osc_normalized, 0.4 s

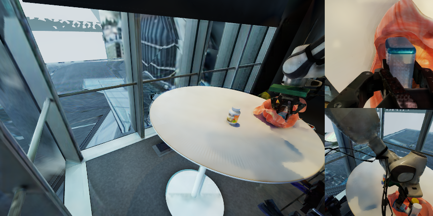R 467 -308 52, -13 1 -99, 99 1 -13, 37. Camera 291 550 427, 74 -45 -50, -51 -86 2

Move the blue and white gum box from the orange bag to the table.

[0.044, -0.001, 0.314, 0.000, 0.000, 0.000, 0.99]
